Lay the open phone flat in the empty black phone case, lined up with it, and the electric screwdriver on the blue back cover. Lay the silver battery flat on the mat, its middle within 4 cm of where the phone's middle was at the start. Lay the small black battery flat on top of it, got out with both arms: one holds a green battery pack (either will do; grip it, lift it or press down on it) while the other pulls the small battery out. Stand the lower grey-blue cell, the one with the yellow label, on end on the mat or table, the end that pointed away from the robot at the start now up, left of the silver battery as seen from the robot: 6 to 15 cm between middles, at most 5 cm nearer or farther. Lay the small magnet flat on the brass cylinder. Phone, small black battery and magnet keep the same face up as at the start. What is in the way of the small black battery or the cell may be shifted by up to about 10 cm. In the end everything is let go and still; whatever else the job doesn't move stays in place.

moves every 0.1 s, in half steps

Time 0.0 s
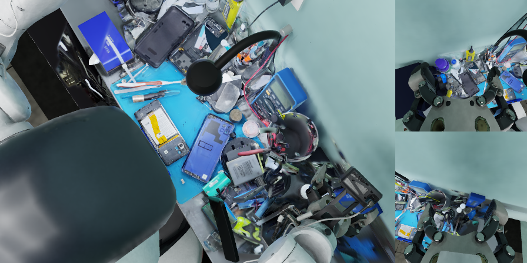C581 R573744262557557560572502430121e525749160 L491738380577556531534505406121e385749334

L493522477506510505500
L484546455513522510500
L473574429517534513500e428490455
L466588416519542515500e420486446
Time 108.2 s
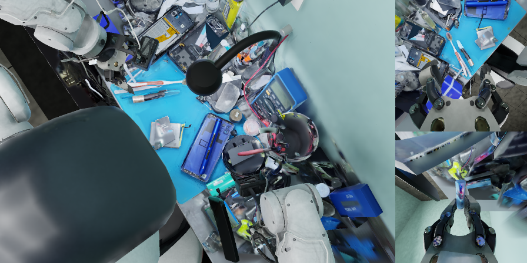C581 R538792234492596473594516530017e552707178 L465787331555581482467502406090e376678351

R510482493485462493490e512438554
R508488496491480496490e506460535
R507492500497494498490
R504498501
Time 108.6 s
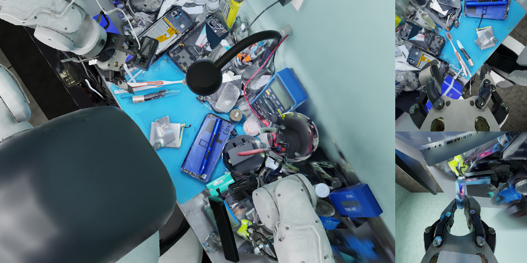C581 R539790233497594467590516540017e553701184 L465787331555581482467502406090e376678351

hold
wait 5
R498474506506502502490
R494446511511504506490
R471438541523510513490
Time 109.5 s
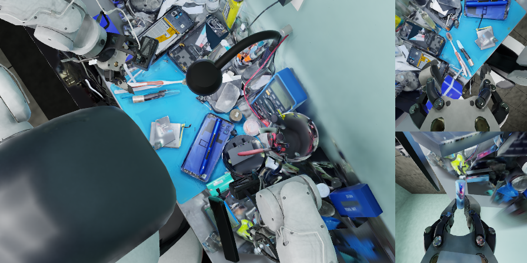C581 R537784235493596473590517539017e552698181 L465787331555581482467502406090e376678351

R447442566535516517490e493462477
R431458578540518520490e493470482
R431468578538516519490
R423488577537516521490
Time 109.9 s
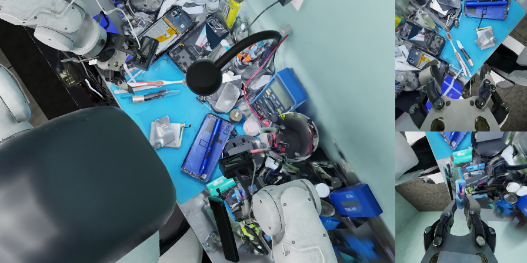C581 R524777251478598502592520533017e552695178 L465787331555581482467502406090e376678351

R421502578536516522490
R418522571530514523490
R418534568529512522490
R415542566529510522490 L503502490485496506492
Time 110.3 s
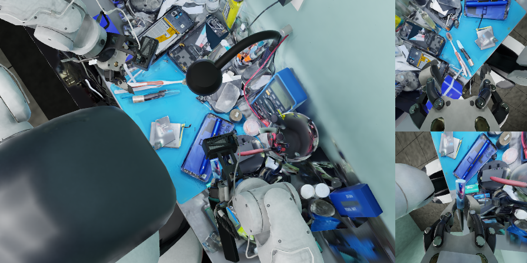C581 R508781267466590528592526529017e552702179 L464787330554582481468499405089e376679352

R416544564527510523490e501572521 L505506476472492511492
R417546562526510525490e497580523 L513508470459486514482
R416548567526512525490 L514510463449482517487
R419548566527512523490 L518510461448482516482
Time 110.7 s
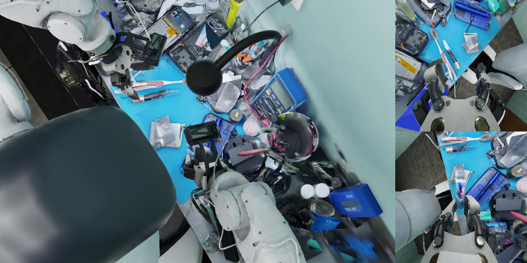C581 R493789282456575549590534528017e552716185 L466789323548579460479466408069e373692352

R417548565527510523490 L518512461448482516486
R418554561523510520490 L519512462445480516482
R419560559518508519490e464596543 L521510463445480516484
R429556547512504514490e462584539 L516508469455484513482
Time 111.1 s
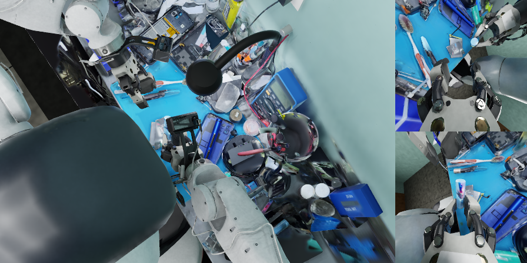C581 R480798294451561563587539529017e548730193 L468791315545566440495435424049e371712349

R444552537506504509490 L513508473463486512488
R469528521 L508506486482492507494
R488510506 L504504498
hold
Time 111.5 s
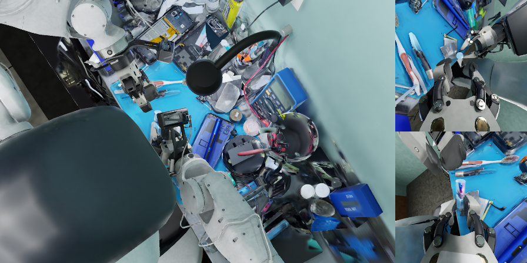C581 R473804299450557565586542529017e544737198 L469792312545559433503424435037e372719347

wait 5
L512514484
L523526470
L523524467497500498500
L517518475
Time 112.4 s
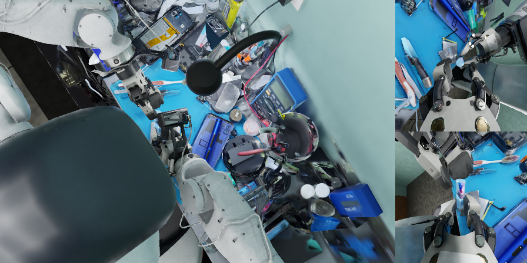C581 R473804299450557565586542529017e544738198 L473796307546559433502424435037e373726345

L513518480
L514516478
L510510487500500500492
L504502495500500500492
